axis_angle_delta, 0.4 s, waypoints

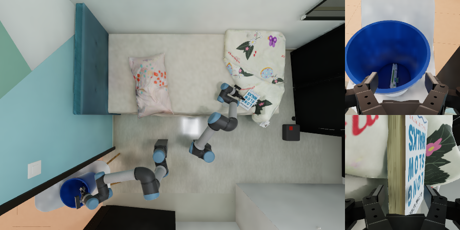R 601 -651 53, -38 -83 -40, -49 -19 85, 56. L -271 892 425, -9 70 -71, 99 13 0, 68. Camera 404 107 1774, 0 0 -100, 1 -100 0

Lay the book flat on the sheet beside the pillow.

right position: -1.1 -1.4 -0.7; rotation: 0.27 0.55 -0.79 1.2
left position: 0.2 -0.7 0.2; gripper: 6.8
